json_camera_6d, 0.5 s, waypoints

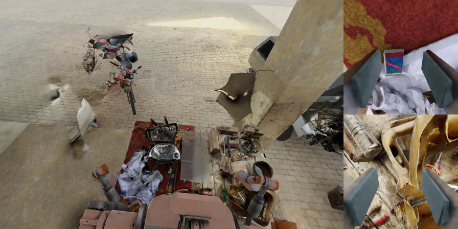R 498 491 1090, 0 42 91, 66 68 -32, 46. L -405 571 1108, 27 67 69, 1 -72 70, 42. Camera 1250, 3 -69 -72
{"right": {"position": [0.498, 0.491, 1.090], "rotation": [0.753, -0.597, 0.276, 0.658, 0.681, -0.322], "gripper": 0.046}, "left": {"position": [-0.405, 0.571, 1.108], "rotation": [-0.963, 0.180, 0.202, 0.013, -0.717, 0.697], "gripper": 0.042}}

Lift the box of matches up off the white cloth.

{"right": {"position": [0.498, 0.495, 1.090], "rotation": [0.751, -0.595, 0.287, 0.660, 0.677, -0.326], "gripper": 0.046}, "left": {"position": [-0.398, 0.577, 1.095], "rotation": [-0.955, 0.171, 0.243, 0.048, -0.719, 0.693], "gripper": 0.042}}
